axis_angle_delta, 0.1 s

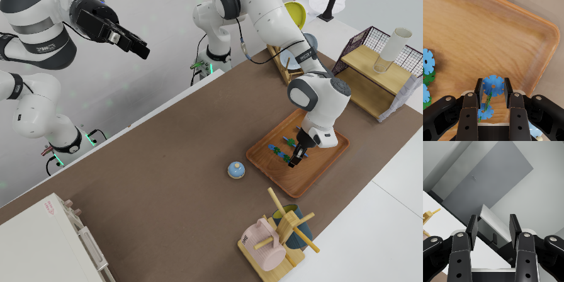R 464 -209 630, 100 5 6, -1 -69 72, 41. L 686 183 52, 0 -28 -96, 34 -90 26, 32. Camera 877 -376 957, -42 36 -83, 65 76 -1

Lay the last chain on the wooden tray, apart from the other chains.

right position: 0.0 0.0 0.0; gripper: 4.1
left position: 0.4 0.0 -1.4; rotation: 0.73 -0.15 0.66 1.4; gripper: 0.0
